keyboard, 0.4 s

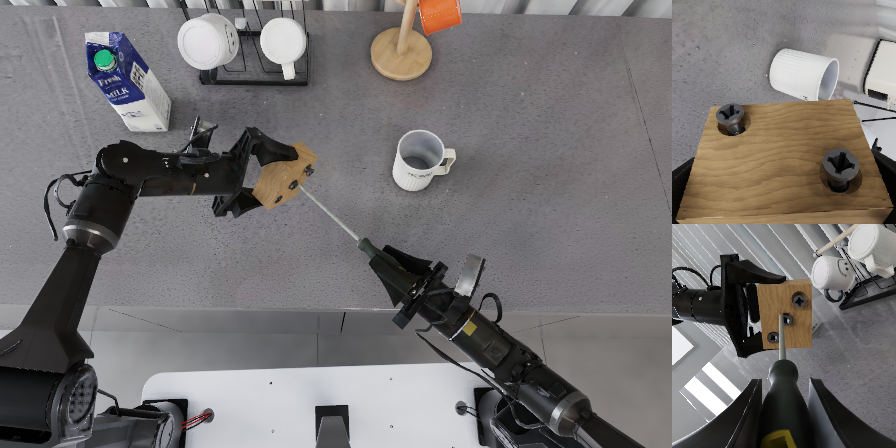R 81 622 159, -75 0 66, 51 64 58, 27. L -87 614 290, 80 55 25, 45 -81 38, 88. Camera 789, 1 94 33, 100 -1 0

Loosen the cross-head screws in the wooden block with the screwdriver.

R> a1 r2 s1 k34 j28 x27 L> d1 r1 s1 x41
